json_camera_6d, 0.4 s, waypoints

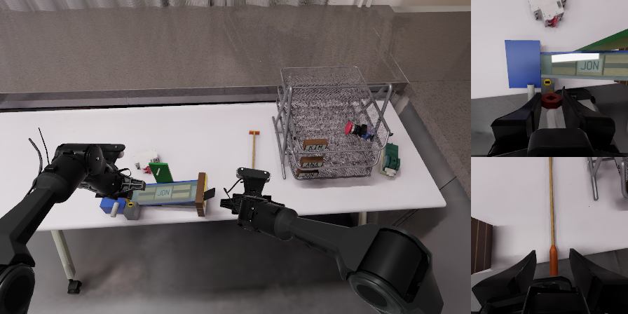R 45 127 773, 3 6 100, 100 8 -4, 49. L -295 96 721, 1 43 90, 100 3 -2, 30. Camera 773, 1 -58 -82
{"right": {"position": [0.045, 0.127, 0.773], "rotation": [0.081, -0.995, 0.062, 0.996, 0.079, -0.038], "gripper": 0.049}, "left": {"position": [-0.295, 0.096, 0.721], "rotation": [0.038, -0.900, 0.434, 0.999, 0.031, -0.022], "gripper": 0.030}}

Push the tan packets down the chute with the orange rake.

{"right": {"position": [0.047, 0.127, 0.773], "rotation": [0.075, -0.996, 0.052, 0.996, 0.072, -0.054], "gripper": 0.050}, "left": {"position": [-0.298, 0.103, 0.723], "rotation": [0.043, -0.887, 0.460, 0.999, 0.043, -0.012], "gripper": 0.000}}
